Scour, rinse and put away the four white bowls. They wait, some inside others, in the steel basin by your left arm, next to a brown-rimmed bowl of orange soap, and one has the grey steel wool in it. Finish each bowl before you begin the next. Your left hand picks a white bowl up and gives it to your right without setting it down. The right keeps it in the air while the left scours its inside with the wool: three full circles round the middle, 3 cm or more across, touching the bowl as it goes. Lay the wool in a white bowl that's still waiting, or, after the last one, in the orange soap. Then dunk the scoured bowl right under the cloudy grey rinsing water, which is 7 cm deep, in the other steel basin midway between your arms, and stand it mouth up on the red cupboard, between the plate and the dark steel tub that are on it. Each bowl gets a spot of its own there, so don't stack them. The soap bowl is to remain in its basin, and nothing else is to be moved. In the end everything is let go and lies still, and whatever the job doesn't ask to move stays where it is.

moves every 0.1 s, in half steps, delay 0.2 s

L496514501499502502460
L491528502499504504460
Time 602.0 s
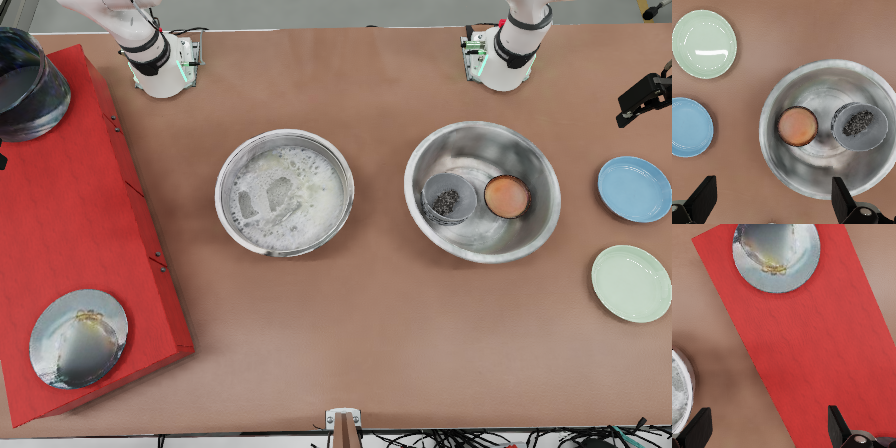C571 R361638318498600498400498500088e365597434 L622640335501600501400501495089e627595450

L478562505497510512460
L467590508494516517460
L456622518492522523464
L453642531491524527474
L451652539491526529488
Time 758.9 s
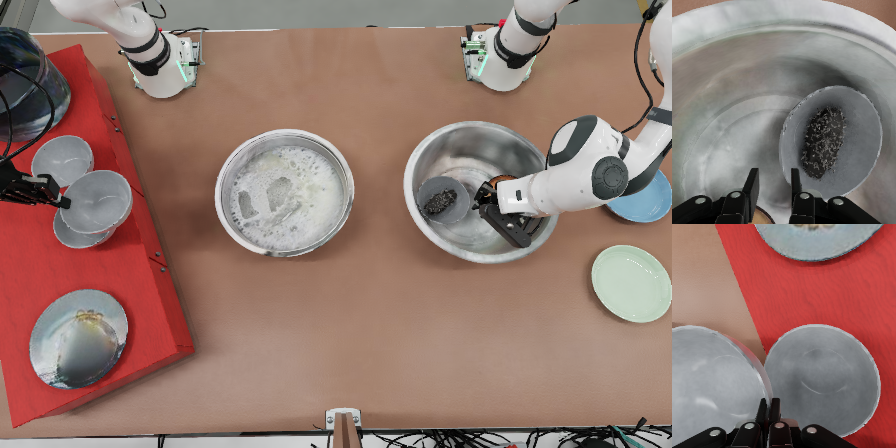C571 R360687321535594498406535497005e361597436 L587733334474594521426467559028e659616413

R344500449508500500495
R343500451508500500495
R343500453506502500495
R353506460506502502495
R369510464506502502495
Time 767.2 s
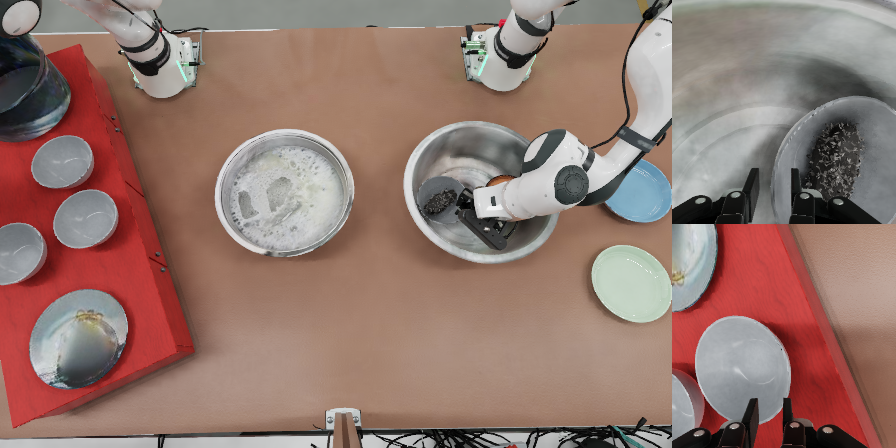C571 R302693304536593501407536498023e348622398 L581749337475595519426468559028e658622406

L503498505
L503498505
L503498505
L503498503
L503498503
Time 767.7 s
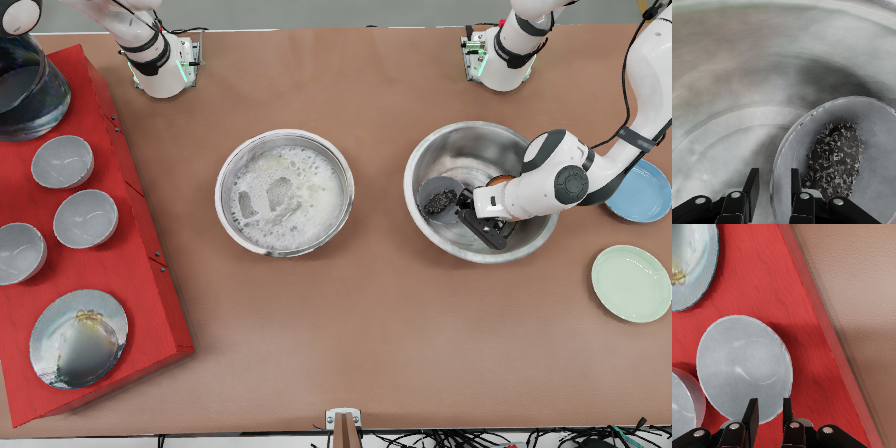C571 R303693304536593501407536498023e348621399 L581749337475595520426468559028e658622406

L503498503501500498472
L504498501501500498472
L504498501501500498473
L502498501500500500489
L502500501500500500495
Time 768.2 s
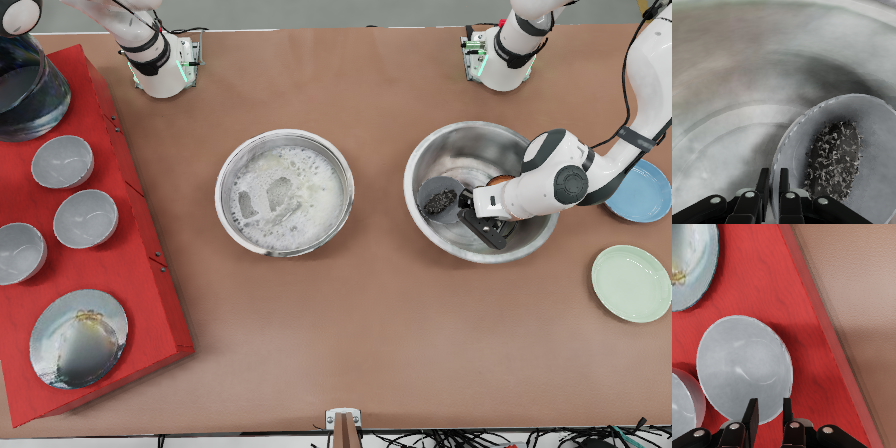C571 R303693304536593501407536498023e348621399 L581749337475595520426468559008e658622406

L502500501500500500495
L502500501500500500495
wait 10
R514498504500500500514 L500496500
R527498507500500500514 L500490500
R562494514500500500513 L500474500
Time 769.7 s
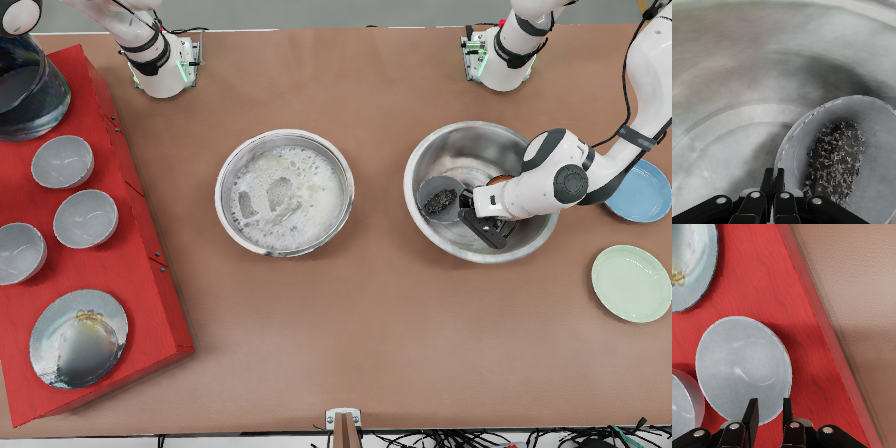C571 R303693304536593501407536498023e349621399 L582748338476595520426469559005e658621406

R593490524 L498458499
R629484536 L494422500
R654478544 L490392499
R666476552 L485360500
R669476556 L482340499499498502495
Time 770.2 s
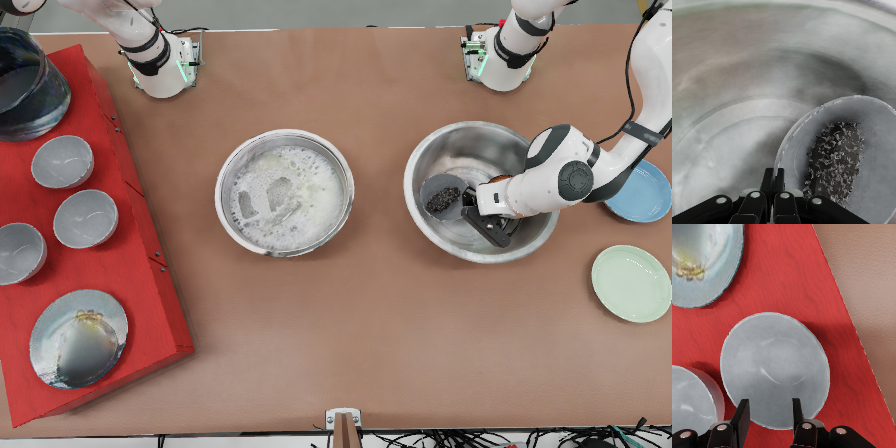C571 R316693306535594501406535497037e355615405 L583744338477595520425469559005e658619409

R664476559 L463340499499494504495
R660478558 L443346498499490504495e476456552
R659476556 L407376501500484506495e470472527
R658476551 L377402505502476507495
R657474549 L347434510504472509495
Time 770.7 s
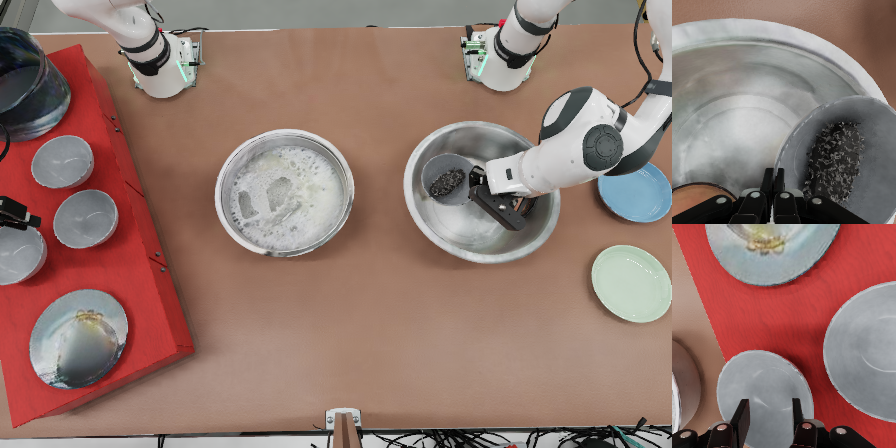C571 R349690314535594502406535497037e364602423 L578719339477595519423470556005e654609420

R653474546 L328456511503470511495
R652474544 L316470508501470511495
R648474543 L315476504501470511495
R647476540 L338478497501472511495
R645478538 L357476492501474511495
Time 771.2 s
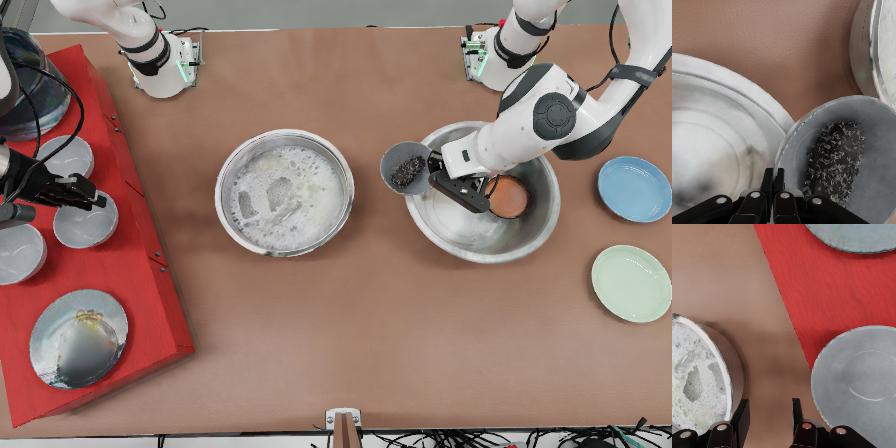C571 R381687323536593502407536496037e364597438 L552711344474595516415469543005e645607419

R646482536 L397474483501480511495
R644486535 L427474479501486511495e487518470
R644490533 L452476477501490511495e503518474
R645490531 L465478474501492511495
R647490530 L469480475501494511495
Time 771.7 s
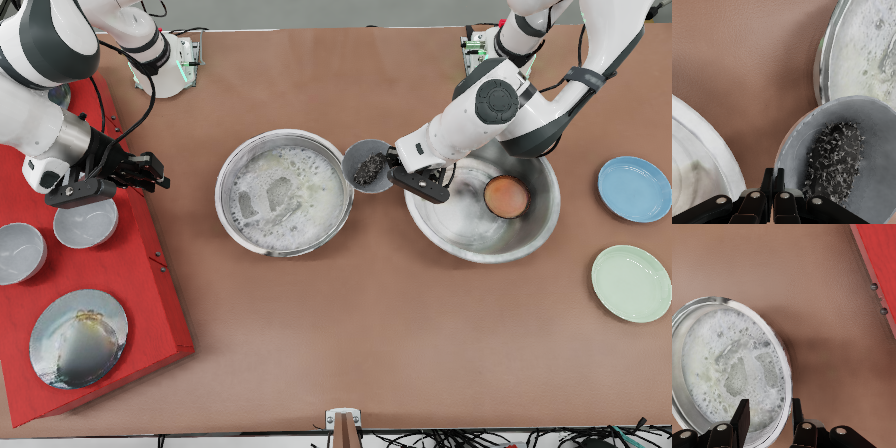C571 R413685332536593502407536496037e365595445 L534711347472595513411469533005e636608415

R648490528 L471482476499496510495
R650492527500506500500 L471482478499496510495
R651494523502506499500 L471482478499496510495
R654498519502506499500 L472484482501498511495e518524470
R660500513502506499500 L476490490502500509495e521524468
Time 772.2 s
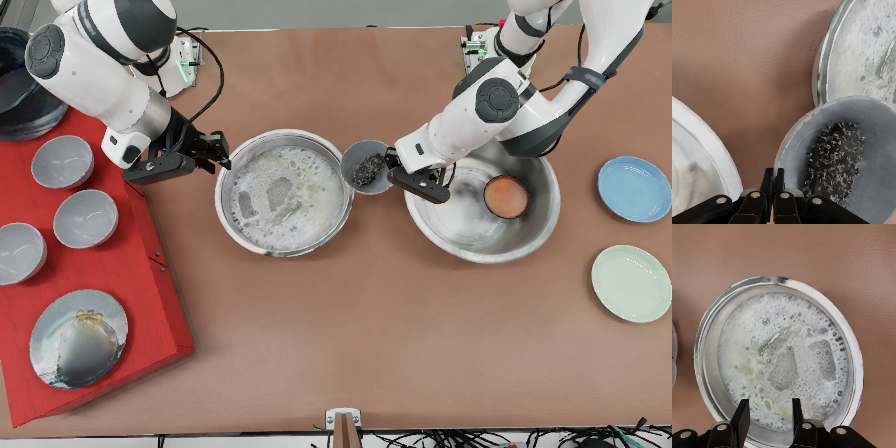C571 R443684342535594501407535495037e369595446 L533710346471595511410469532005e636608415

R666500504502506499500 L480496497504502507495
R669500501502506499500 L485500502505502505495
R657506493504506501500 L493500504
R644512488504506501500 L498498506
R613524478504506501500 L503496505
